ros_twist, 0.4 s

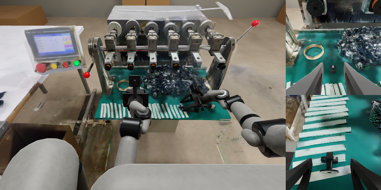R 550 -157 23, -1 85 -52, 100 2 0, 55. L 525 87 166, 98 0 -22, 0 -100 0, 30. Base. Camera 63 58 600, 70 0 -71, 0 -100 0

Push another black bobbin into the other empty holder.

right_twist: {linear: {x: 0.013, y: 0.007, z: 0.010}, angular: {x: -0.01, y: -0.05, z: -0.01}}
right_gripper: {position: 0.040}
left_twist: {linear: {x: 0.000, y: 0.000, z: 0.000}, angular: {x: 0.00, y: 0.00, z: 0.00}}
left_gripper: {position: 0.030}
cmd_vel: {linear: {x: 0.000, y: 0.000}, angular: {z: 0.000}}
